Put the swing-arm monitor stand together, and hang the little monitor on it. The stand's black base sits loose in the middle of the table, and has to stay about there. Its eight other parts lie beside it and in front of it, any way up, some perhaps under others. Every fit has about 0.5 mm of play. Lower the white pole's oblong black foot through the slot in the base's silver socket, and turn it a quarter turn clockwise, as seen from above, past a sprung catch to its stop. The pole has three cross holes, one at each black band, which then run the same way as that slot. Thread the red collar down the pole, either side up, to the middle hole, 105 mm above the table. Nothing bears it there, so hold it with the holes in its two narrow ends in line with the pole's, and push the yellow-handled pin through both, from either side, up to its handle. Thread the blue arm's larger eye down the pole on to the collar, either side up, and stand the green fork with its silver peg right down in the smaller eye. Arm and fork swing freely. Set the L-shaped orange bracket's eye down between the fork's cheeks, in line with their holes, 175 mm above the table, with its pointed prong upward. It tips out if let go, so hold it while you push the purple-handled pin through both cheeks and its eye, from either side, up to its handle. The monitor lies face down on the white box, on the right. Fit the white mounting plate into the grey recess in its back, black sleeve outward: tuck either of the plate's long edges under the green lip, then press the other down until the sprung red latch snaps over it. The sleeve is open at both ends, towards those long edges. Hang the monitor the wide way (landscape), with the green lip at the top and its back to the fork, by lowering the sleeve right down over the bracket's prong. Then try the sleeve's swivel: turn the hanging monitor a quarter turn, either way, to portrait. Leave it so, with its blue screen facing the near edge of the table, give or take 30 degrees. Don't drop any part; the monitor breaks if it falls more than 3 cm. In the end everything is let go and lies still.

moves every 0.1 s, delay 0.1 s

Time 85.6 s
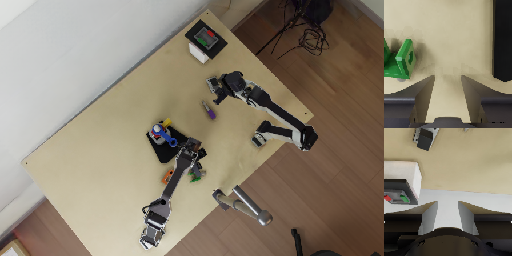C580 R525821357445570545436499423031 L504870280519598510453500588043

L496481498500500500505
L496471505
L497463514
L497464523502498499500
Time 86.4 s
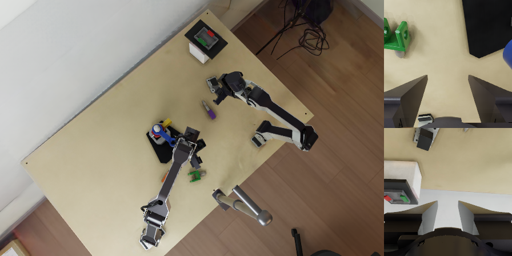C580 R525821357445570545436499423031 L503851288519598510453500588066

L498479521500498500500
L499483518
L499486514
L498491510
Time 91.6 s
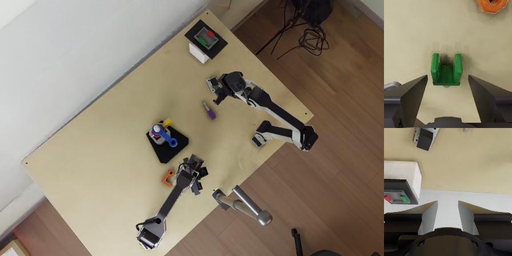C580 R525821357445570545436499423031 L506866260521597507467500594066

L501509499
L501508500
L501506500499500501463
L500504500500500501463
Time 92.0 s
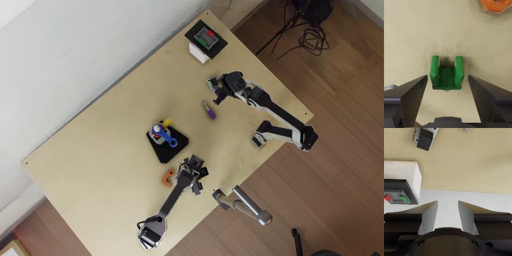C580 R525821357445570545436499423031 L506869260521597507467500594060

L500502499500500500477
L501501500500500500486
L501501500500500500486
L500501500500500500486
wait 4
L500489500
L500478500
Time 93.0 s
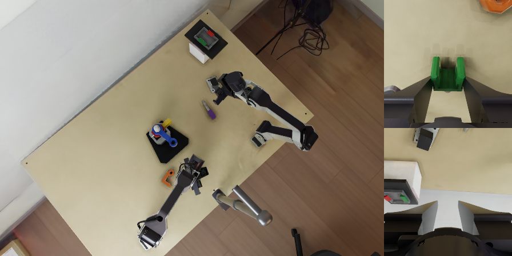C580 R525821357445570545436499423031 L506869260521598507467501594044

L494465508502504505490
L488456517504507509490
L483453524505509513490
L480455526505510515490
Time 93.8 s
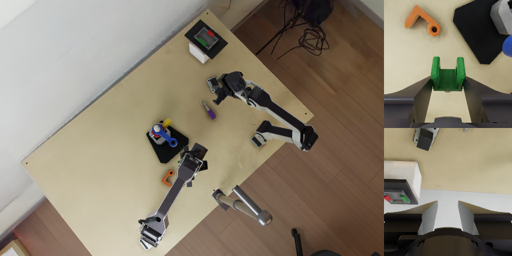C580 R525821357445570545436499423031 L494843272489599512493487599044

L478461524503510516490
L480464523504511516490
L484471520504511516490
L486476518503510516490
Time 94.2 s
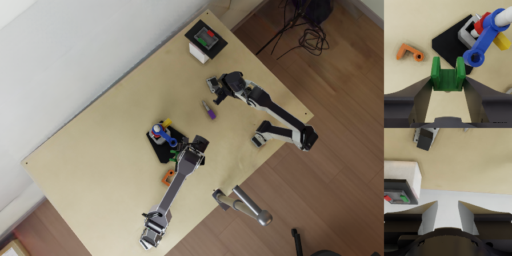C580 R525821357445570545436499423031 L485829280469593520512483598044

L491483515503510516490
L495488513503511516490
L498491511502512516490
L498492511503511517490
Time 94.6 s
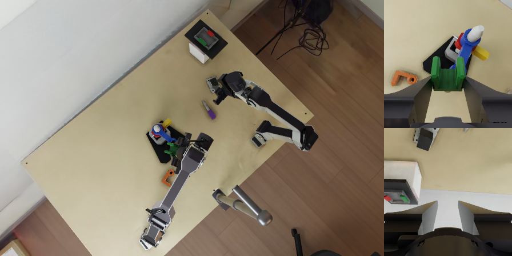C580 R525821357445570545436499423031 L481823286453583529530484594044

L498492511503511517490
L499493510503512516490
L498493510503511516490
L498492509503511517490
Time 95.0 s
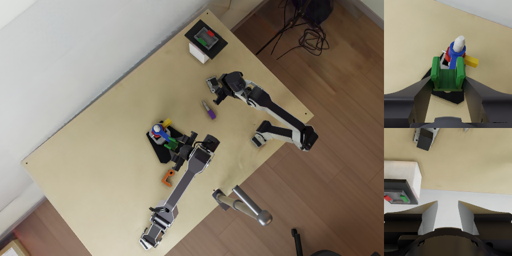C580 R525821357445570545436499423031 L480820291440569541548490587044

L498492508503510515490
L498492506503509513490
L497495504503507510490
L498498503502505507490
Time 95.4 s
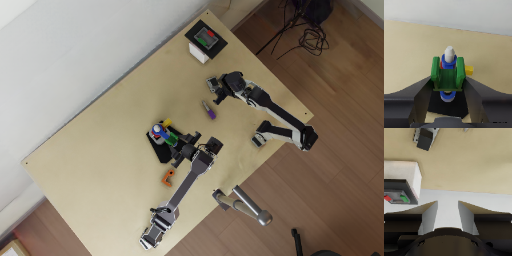C580 R525821357445570545436499423031 L480819295434555551560498580044

L498501500501502504490
L498502499
L498503499
hold
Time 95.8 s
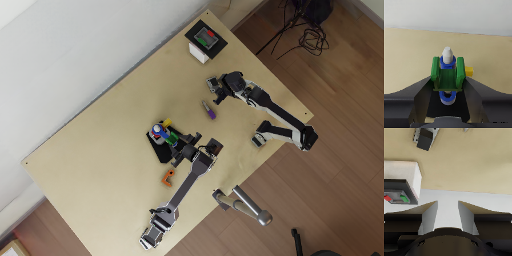C580 R525821357445570545436499423031 L480821296433551554563502577044

L498497499
L498495499
L498495499
L499496499
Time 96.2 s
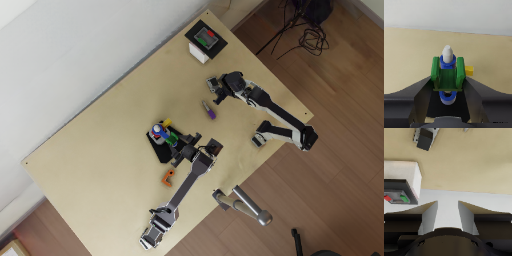C580 R525821357445570545436499423031 L480822296433550554563501577044

L499498499
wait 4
L501503500
L501506500
L502507500
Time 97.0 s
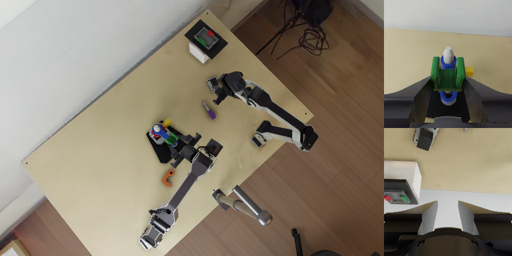C580 R525821357445570545436499423031 L480821296433550554563501577044

L501508500
L502509501
L501508500
L501508500
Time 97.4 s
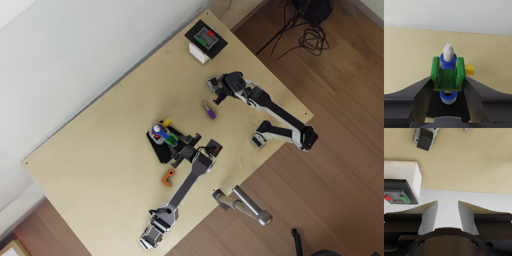C580 R525821357445570545436499423031 L480824296433550554563501577044

L501509500
L501508500
L501508500
L501509500
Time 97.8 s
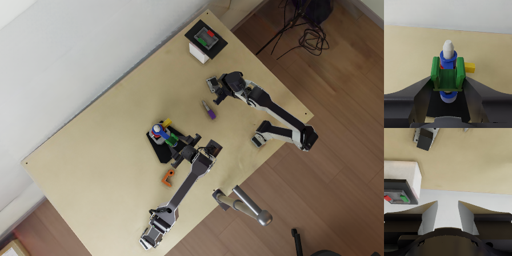C580 R525821357445570545436499423031 L480826296433550554563501577044

L501508500
L501509500
L501511500
L501511500
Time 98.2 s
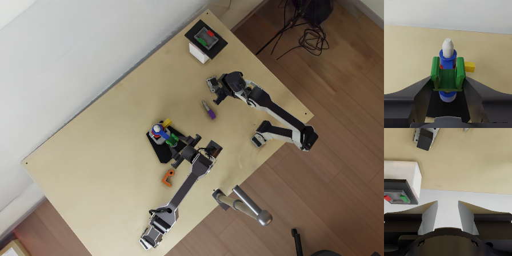C580 R525821357445570545436499423031 L480827296433549555564500577044

L500513500
L501512501
L501511500
L501511500
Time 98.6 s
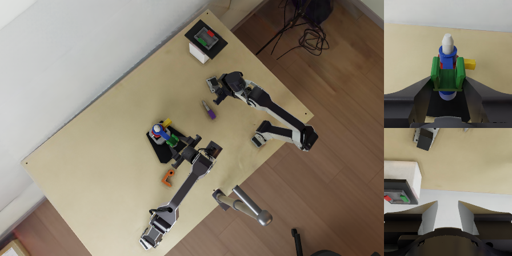C580 R525821357445570545436499423031 L480830296433549555564500577044

L500511500
L500511500
L500512500
L501513500
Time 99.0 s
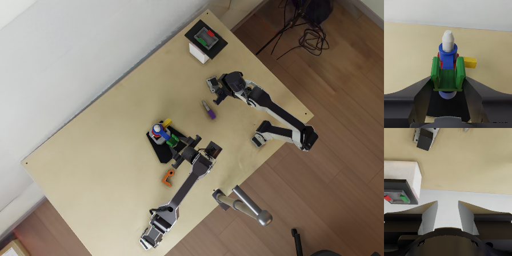C580 R525821357445570545436499423031 L480832296433549556564500577044

L501513499
L500512499
L500510499
L501509500
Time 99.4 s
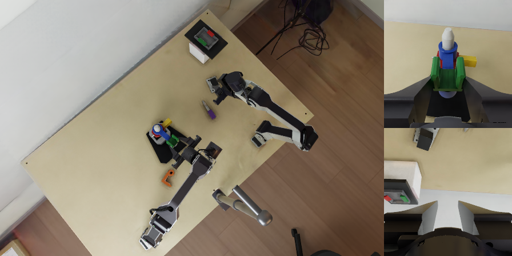C580 R525821357445570545436499423031 L480834296433549556564499577044

L501508500
L501508500
L501508500
L501507500
L500500500500500500490
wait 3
R500509495501502500500 L500500500500500500514
R499517490501504500500 L500500500500500500512
R499528483501505501506 L500499500500500500510
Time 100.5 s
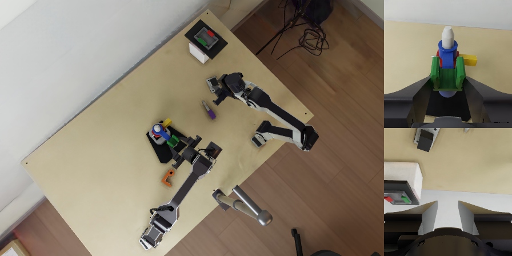C580 R525821357446570546435500424031 L480834296433549556564500577047

R499532482501505501506 L500497500
R500529483501504500500 L500496501
R500529483501504500500 L504494498
R499531482501505501500 L507492494
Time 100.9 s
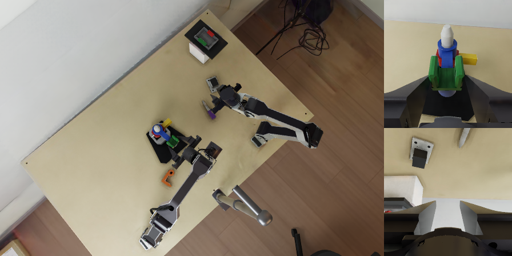C580 R524833350450569552429500430036 L480835296433549555563500577056

R500535481501505501500 L510491493
R500535481501505500507 L511497486499500498495
R501535480501506500507 L508503480497500496495
R501536480502505500500 L506505477496500495500
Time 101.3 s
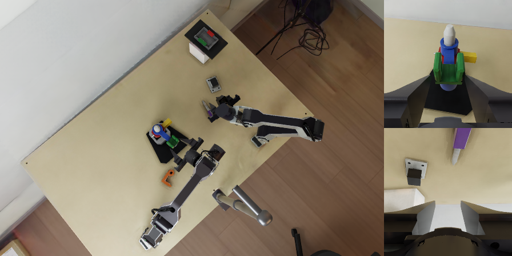C580 R524845343453567558422499437040 L483834292433551554562499578053

R501535482502504499500 L500511474495500494493
R502532485501504498500 L495517472494499492493
R501528487501504498500 L491521471494499492500
R501524489501503498500 L491520471495499491492
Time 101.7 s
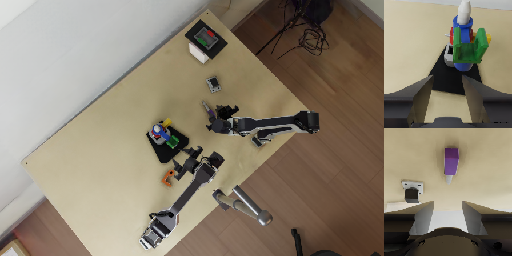C580 R524855337456565562418498443042 L483840282438561548561500579046

R501520491 L491520470495498491492
R501517492501502498500 L491519471495498492500
R501513494 L492520471494499492495
R501511495 L491521470494499492495
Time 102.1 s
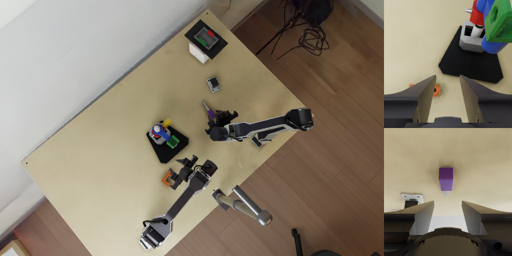C580 R524862334458564564416499446042 L479849271444572541559500581037

R501509497501501500500 L491519470495498492500
R501506498 L491518472496498493500
R501504499 L493515476496498494500
L494513479497499495500
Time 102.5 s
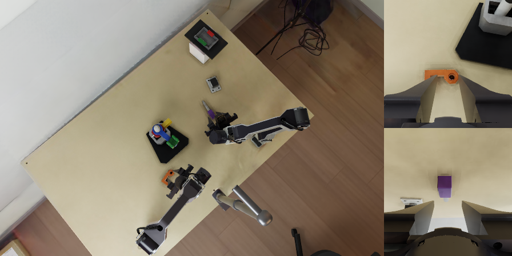C580 R525864333459564565415500447042 L476857260451580534557501582034

L497507487498499496500
L497506489499499497500
L498506490499499497500
L498506490
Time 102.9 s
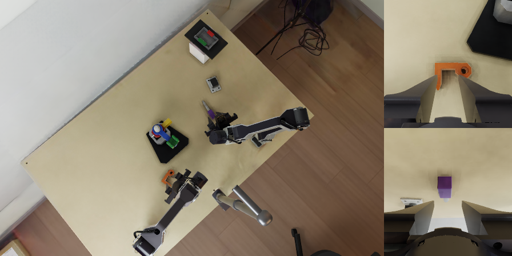C580 R525864333459564565415500447042 L475861255454583530556501583034

L499504492499500498500
L500503493499500497500
L500501496
L499501497
